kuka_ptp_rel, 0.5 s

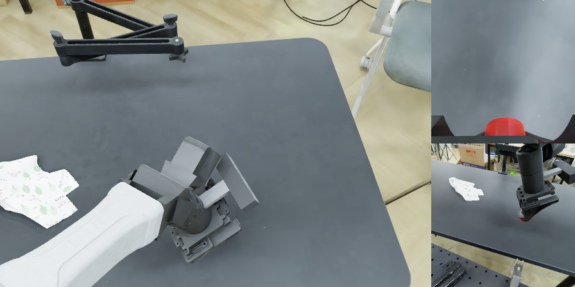R joints -32 113 86 -41 11 30, 355 -230 76, 21 -35 -91, -89 -46 -3, 48. Camera 55 -266 804, 57 0 -82, -1 -100 0

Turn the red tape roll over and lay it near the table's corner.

PTP_REL {A1 -0.18, A2 -14.60, A3 -29.68, A4 36.45, A5 -1.54, A6 -14.71}
GRIP(4.3)
